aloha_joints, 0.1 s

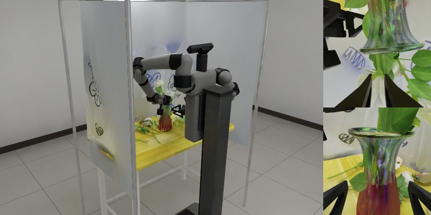R joints 2 62 -37 -92 49 -47 -43, 397 -175 155, 53 85 6, 85 -53 -1, 79. L joints -84 24 -119 -99 -106 31 -16, 392 -95 258, 50 -79 -36, 86 51 9, 16. Camera -1062 1170 907, 72 -60 -34, -64 -77 0
[-1.472, 0.416, -2.076, -1.724, -1.849, 0.549, -0.288, 0.17, 0.031, 1.086, -0.638, -1.611, 0.861, -0.828, -0.745, 0.88]

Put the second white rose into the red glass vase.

[-1.593, 0.526, -2.135, -1.844, -1.825, 0.513, -0.249, 0.18, 0.066, 1.151, -0.626, -1.614, 0.930, -0.895, -0.797, 0.89]
